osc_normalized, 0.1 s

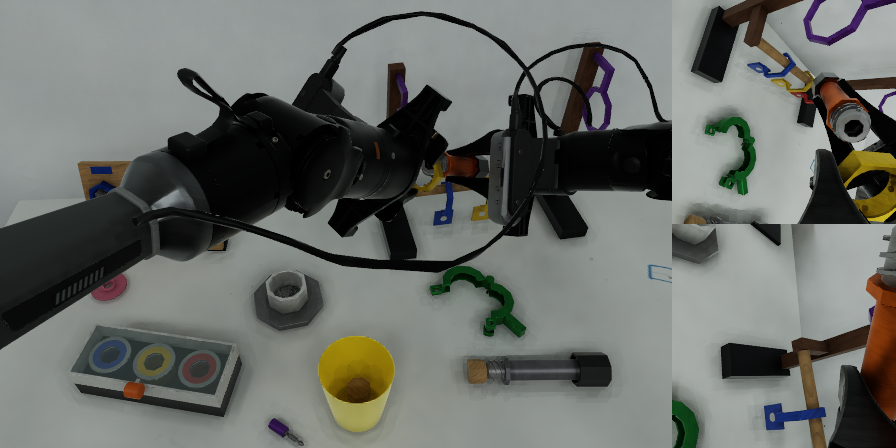R 500 -95 165, 55 72 -43, 66 -6 75, 22. L 424 -36 229, 63 -48 -61, 29 -58 76, 38. Camera 10 33 579, 70 2 -71, -1 -100 -4

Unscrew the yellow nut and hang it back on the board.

[0.000, 0.000, 0.000, 0.000, 0.000, 0.000, 1.00, 0.000, 0.000, 0.000, 0.000, 0.000, 0.000, 1.00]
